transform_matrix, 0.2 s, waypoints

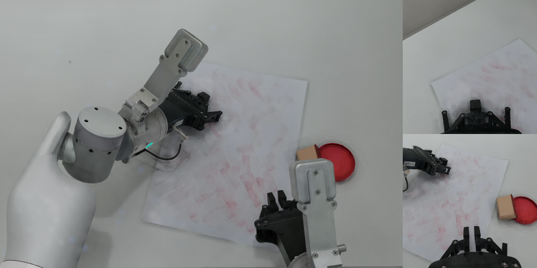R 503 -44 55, 80 16 -58, 21 -98 2, 8. L 693 63 11, 63 -52 -58, -64 -77 0, 0. Camera 271 59 722, 45 1 -89, 1 -100 0
right matrix: 0.563 0.207 0.801 0.503 0.133 -0.978 0.159 -0.044 0.816 0.017 -0.578 0.055; gripper: 0.008
left matrix: 0.448 -0.638 0.627 0.693 -0.370 -0.770 -0.519 0.063 0.814 0.000 -0.581 0.011; gripper: 0.000

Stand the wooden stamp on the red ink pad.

right matrix: 0.571 0.349 0.743 0.513 0.291 -0.932 0.214 -0.054 0.767 0.094 -0.634 0.065; gripper: 0.051
left matrix: 0.455 -0.640 0.620 0.693 -0.377 -0.769 -0.517 0.063 0.807 0.001 -0.591 0.009
